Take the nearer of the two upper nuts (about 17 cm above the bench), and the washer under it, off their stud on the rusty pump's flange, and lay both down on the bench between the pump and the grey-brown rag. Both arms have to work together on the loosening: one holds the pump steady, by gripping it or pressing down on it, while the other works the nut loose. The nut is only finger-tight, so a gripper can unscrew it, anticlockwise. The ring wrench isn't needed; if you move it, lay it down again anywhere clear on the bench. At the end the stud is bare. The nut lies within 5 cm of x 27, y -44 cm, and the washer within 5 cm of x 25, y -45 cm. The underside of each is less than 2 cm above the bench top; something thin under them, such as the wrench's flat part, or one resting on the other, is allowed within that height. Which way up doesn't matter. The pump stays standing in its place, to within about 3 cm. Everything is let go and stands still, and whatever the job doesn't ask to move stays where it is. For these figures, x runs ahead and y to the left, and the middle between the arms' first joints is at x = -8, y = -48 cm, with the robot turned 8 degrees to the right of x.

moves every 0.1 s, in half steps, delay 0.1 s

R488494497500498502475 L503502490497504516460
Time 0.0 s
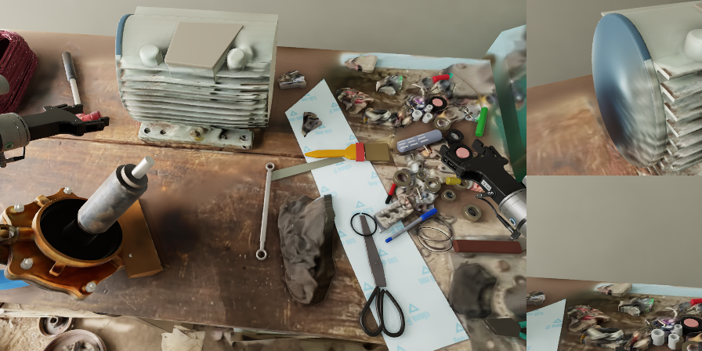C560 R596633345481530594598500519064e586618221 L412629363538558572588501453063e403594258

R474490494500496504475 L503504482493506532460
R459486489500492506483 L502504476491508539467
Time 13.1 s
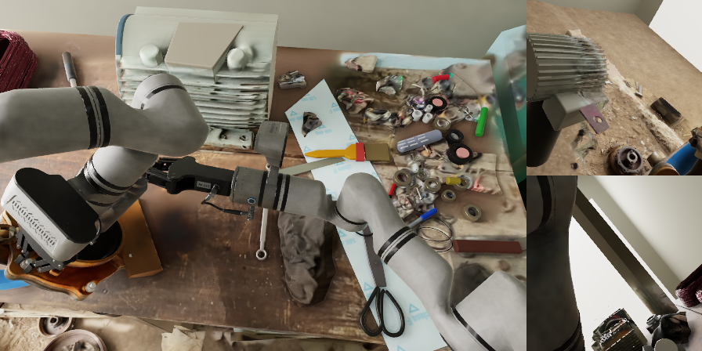C560 R451607318402492517509559580018e563604261 L412620284428559464432449552012e433547288

L502498500564446531490e496510502
L502498500535470517514
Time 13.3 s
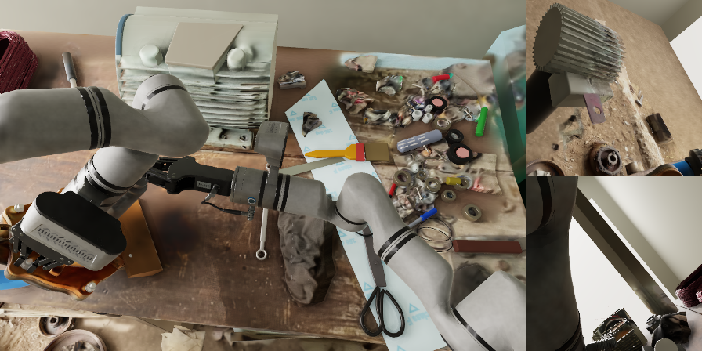C560 R451607318402492517509559580018e563604261 L412620284428559464431431523012e433547288

L502498500508494505508
L502500500500500500505
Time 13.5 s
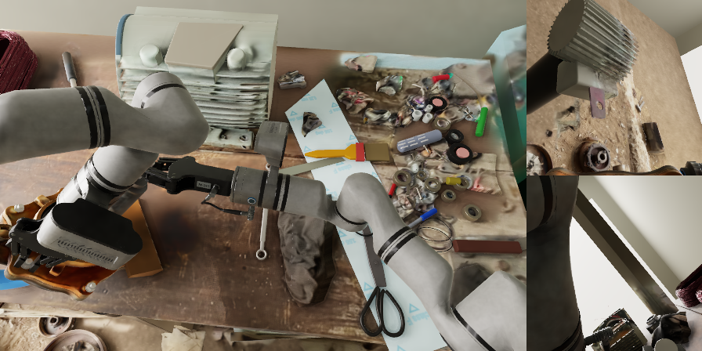C560 R451607318402492517509559580018e563604261 L412619284428559464432429519020e433547288

hold
hold
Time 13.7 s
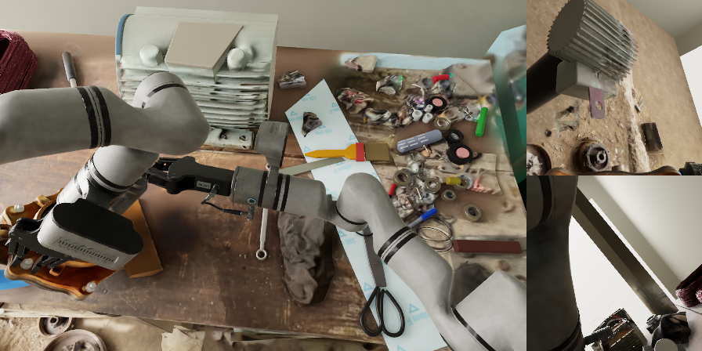C560 R451607318402492517509559580018e563604261 L412619284428559464432429519019e433548288

hold
L500502500471524486500
L500502500442548471500
L498500500434554469500
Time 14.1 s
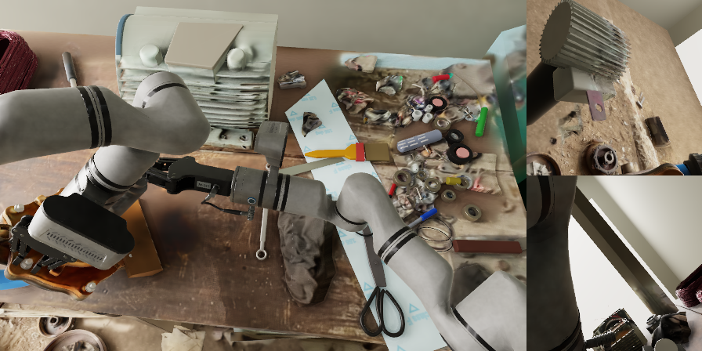C560 R451607318402492517509559580018e563604261 L412620284428560464431444545019e433548288

L498500498434554469500
L498500498434552469500
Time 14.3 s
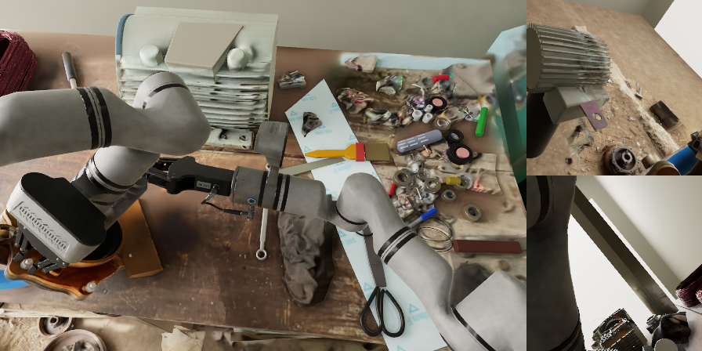C560 R451607318402492517509559580018e563604261 L412619284428560464437466570019e433549288

L498500498434552467500
L498500500463530481481
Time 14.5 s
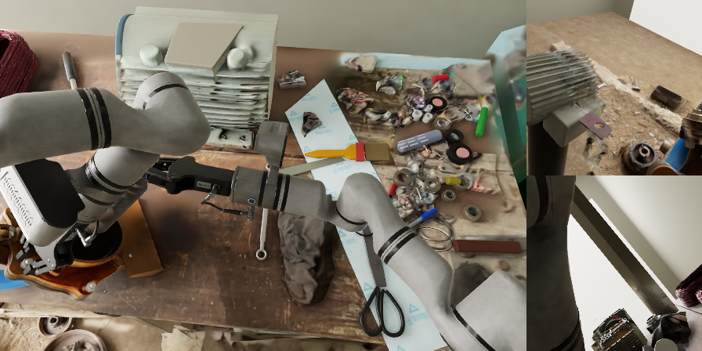C560 R451607318402492517509559580018e563604261 L412620284428560464451494587019e432549288

L496500498492506497481
L498500498500500502490
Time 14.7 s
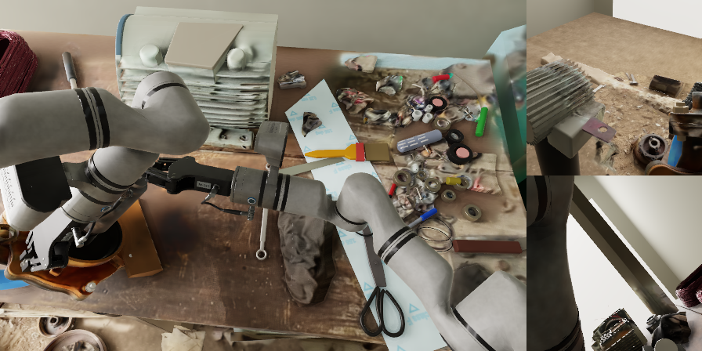C560 R451607318402492517509559580018e563604261 L412620284428560464453497588011e432549288

L498500498500500500490
L498500498498500500490
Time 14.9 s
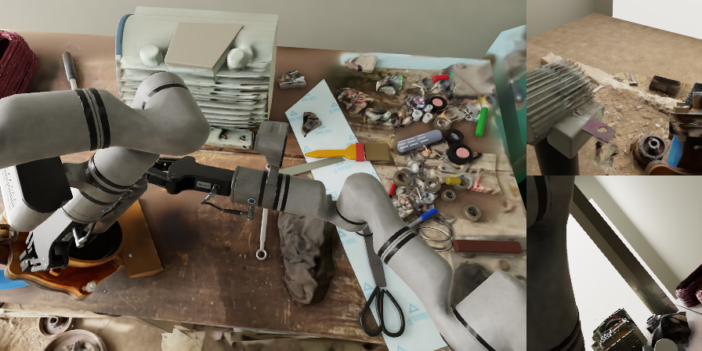C560 R451607318402492517509559580018e563604261 L412620284428560464454497589011e432549288

L498500498533470517490
L498500498567442536490
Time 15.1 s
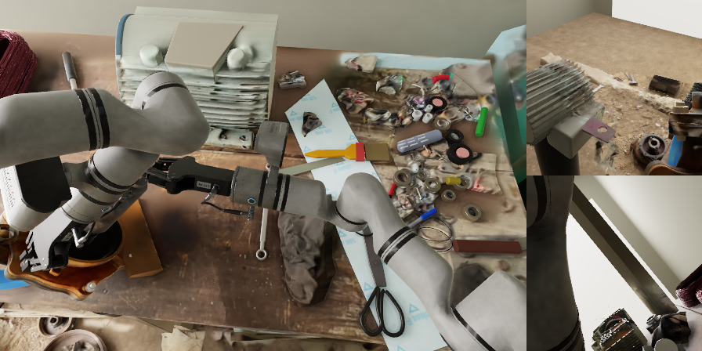C560 R451607318402492517509559580018e563604261 L412619284428560464446485583011e432549288

L498500498577436540490
L496500498577436540490
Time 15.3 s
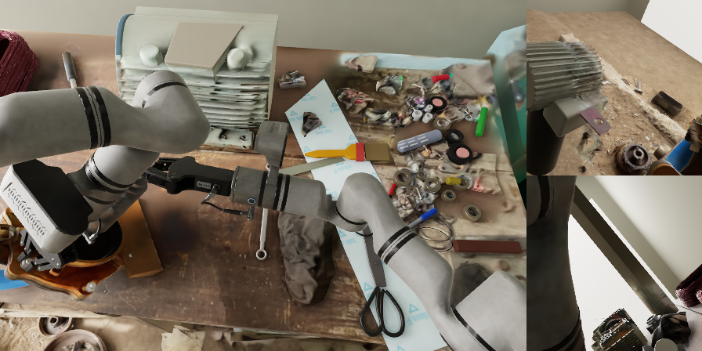C560 R451607318402492517509559580018e563604261 L412619284428560464433454558011e433549288

L498500498554454528490
L498500498533472517490
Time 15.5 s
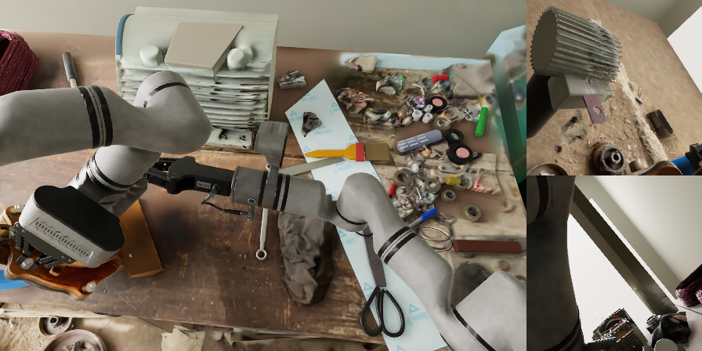C560 R451607318402492517509559580018e563604261 L412619284428560464431436533011e433548288

L500498498527476514490
L500498498527476514490
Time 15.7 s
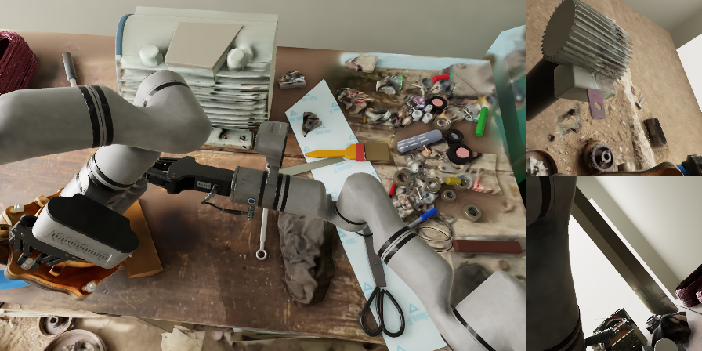C560 R451607318402492517509559580018e563604261 L412619284428560464432430520011e434548288

L504498500527476514490
L506496500527478514490
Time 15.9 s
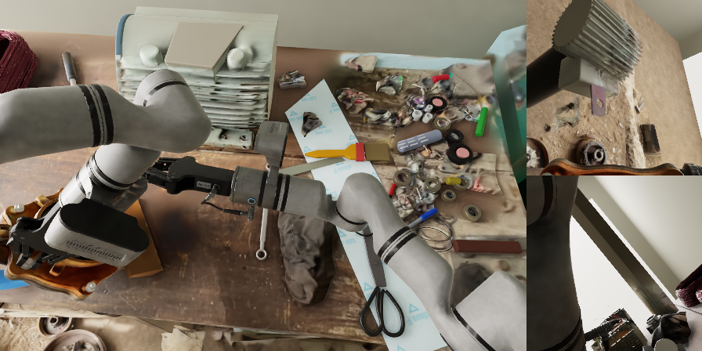C560 R451607318402492517509559580018e563604261 L413619284428559464435425506011e434547288

L510492503519484510490
L512490505512490505490
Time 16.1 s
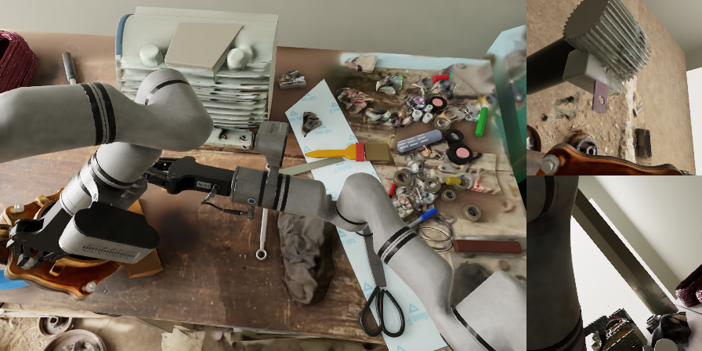C560 R451607318402492517509559580018e563604261 L413618284428559464438422496011e435547288

L508494505506496502490
L504498500
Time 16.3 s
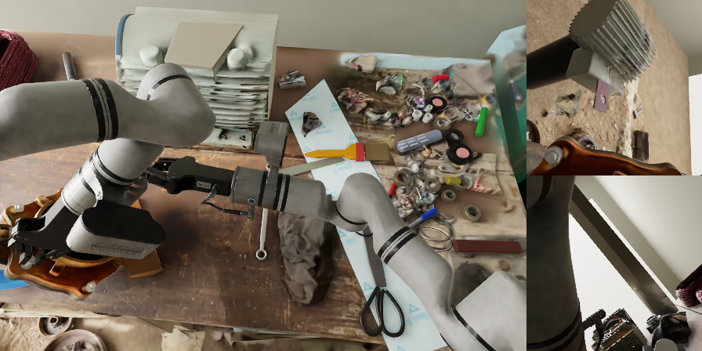C560 R451607318402492517509559580018e563604261 L414618285428560464439421492011e435547288

hold
hold
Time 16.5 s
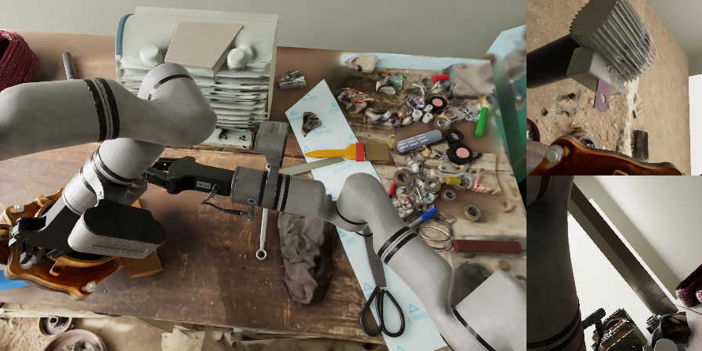C560 R451607318402492517509559580018e563604261 L414618285428560464439421493011e436546288

R500500500500500500521 L518490501
R500500500500500500521 L536480503
R528502496500500500518 L552494496505502484490
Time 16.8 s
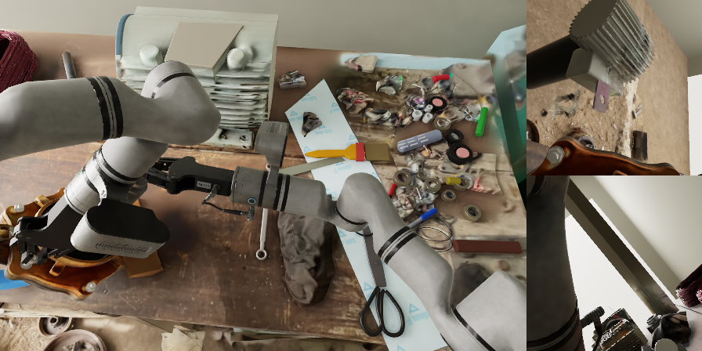C560 R451607318402492517509559580035e564604261 L417616285428559464439421493011e437546288

R557504493 L561510491509504469490
R575508496 L559516495511506467490
